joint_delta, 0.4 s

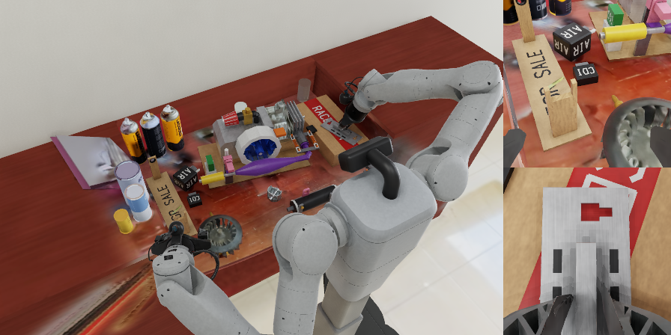R joints -130 34 110 -103 119 41 -7, 464 -307 89, 33 10 -94, 31 -95 1, 25. L joints 132 -63 -166 -128 -19 50 -80, 259 401 195, 75 -33 -57, -39 -92 3, 82. Camera -363 525 1178, 57 -31 -76, -48 -88 0

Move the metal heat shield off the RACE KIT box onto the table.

R497502500505499500506475
